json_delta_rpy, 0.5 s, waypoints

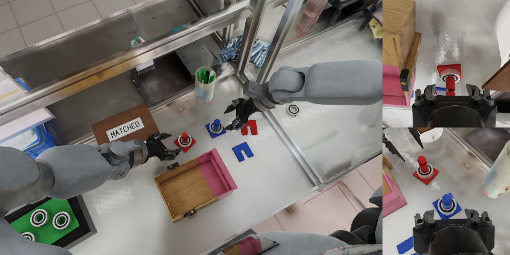R 467 -210 74, 24 43 -87, 87 -50 0, 66. L 467 -9 67, 18 -68 -71, 97 26 -1, 66. Camera 129 85 988, 37 -17 -91, -42 -91 0

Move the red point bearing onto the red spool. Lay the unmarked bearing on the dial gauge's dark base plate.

{"right": {"position": {"x": 7.2, "y": 22.3, "z": -44.9}, "rotation": {"roll": 0.0, "pitch": 0.0, "yaw": -0.1}, "grip": 0.64}, "left": {"position": {"x": 7.8, "y": -31.3, "z": -41.9}, "rotation": {"roll": -0.1, "pitch": 0.0, "yaw": 0.0}, "grip": 0.63}}
